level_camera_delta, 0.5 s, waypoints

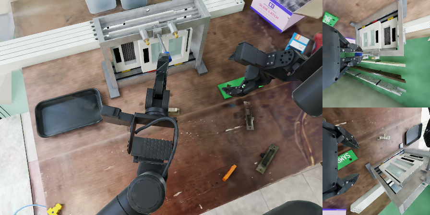R 208 683 467, -47 79 40, 24 -33 91, 95. L 7 543 413, 12 0 99, 0 -100 0, 16. Camera 783, 0 89 45, 100 0 0

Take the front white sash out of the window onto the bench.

R471489491509516520499 L514504438498500502484
